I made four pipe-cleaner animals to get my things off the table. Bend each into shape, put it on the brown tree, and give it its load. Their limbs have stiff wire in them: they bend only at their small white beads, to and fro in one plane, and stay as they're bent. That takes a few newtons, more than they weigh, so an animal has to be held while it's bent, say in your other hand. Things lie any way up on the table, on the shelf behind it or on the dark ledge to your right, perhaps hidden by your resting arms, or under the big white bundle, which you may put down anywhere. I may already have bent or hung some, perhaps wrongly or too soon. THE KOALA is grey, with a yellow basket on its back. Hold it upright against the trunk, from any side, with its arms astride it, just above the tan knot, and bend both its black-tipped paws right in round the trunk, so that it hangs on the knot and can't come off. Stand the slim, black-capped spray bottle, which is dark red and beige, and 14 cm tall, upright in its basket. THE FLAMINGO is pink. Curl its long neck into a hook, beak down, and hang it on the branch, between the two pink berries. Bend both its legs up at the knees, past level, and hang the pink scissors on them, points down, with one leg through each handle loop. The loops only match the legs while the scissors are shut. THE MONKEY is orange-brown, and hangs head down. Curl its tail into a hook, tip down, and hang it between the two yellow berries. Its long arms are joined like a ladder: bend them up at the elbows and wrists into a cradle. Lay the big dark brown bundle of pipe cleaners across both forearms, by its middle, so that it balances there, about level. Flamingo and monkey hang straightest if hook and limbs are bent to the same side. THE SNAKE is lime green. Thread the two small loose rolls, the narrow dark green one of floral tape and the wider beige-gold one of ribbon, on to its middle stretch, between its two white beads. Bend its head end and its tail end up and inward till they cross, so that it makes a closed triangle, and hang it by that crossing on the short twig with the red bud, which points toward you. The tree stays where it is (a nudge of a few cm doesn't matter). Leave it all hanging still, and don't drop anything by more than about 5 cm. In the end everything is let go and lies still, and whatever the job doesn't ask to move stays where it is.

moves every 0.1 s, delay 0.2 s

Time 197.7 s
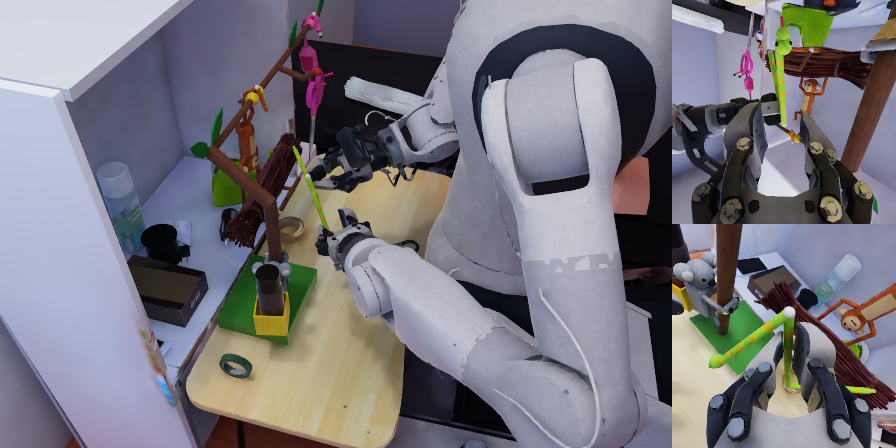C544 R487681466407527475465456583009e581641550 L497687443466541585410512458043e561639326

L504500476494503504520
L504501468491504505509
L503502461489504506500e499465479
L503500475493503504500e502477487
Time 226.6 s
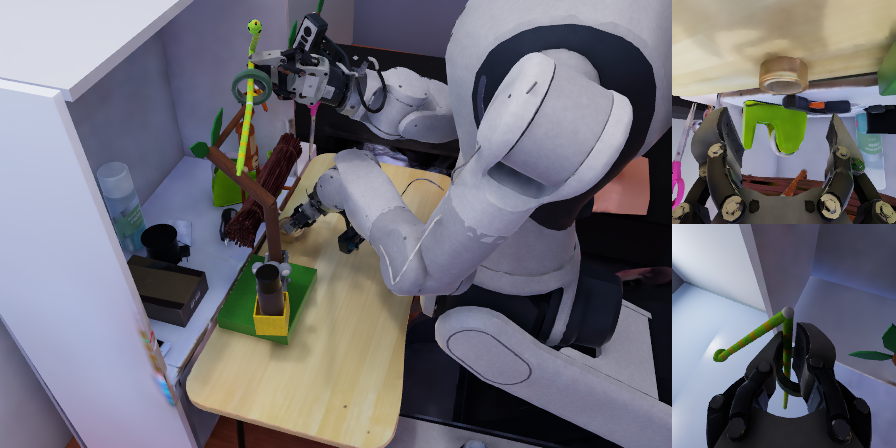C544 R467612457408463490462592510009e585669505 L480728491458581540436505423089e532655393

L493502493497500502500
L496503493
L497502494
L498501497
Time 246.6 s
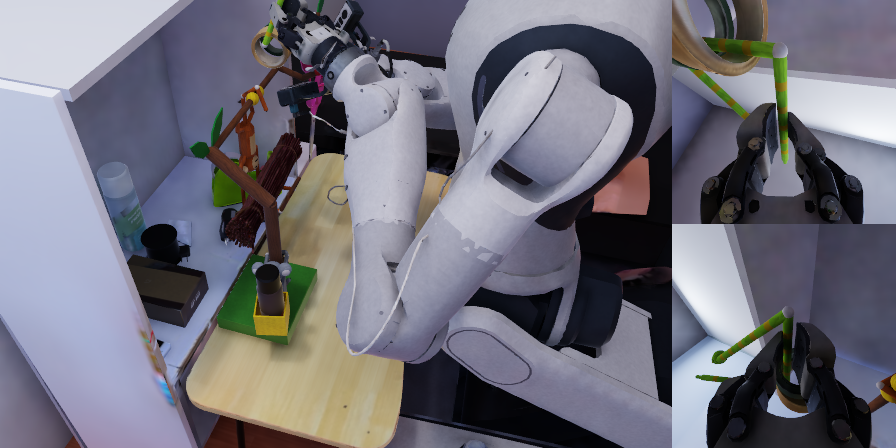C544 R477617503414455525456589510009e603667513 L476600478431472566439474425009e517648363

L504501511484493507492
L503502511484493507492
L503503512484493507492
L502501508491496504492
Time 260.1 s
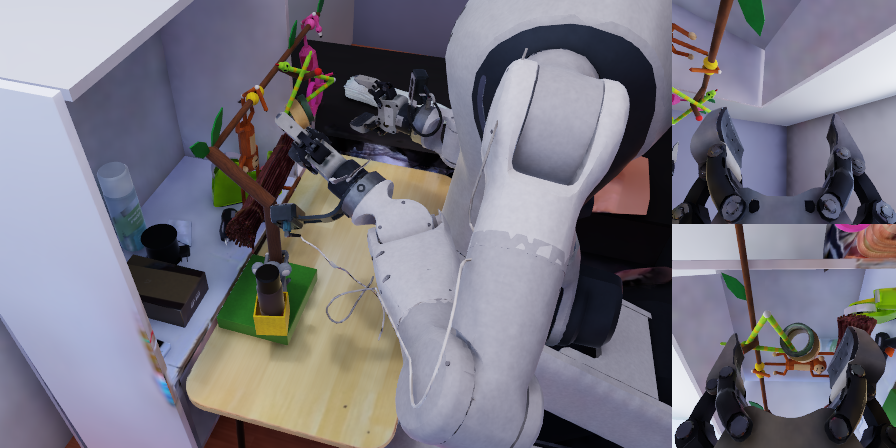C544 R509667520418499558498600498090e638655497 L481630441428472564479421443089e532630323

done
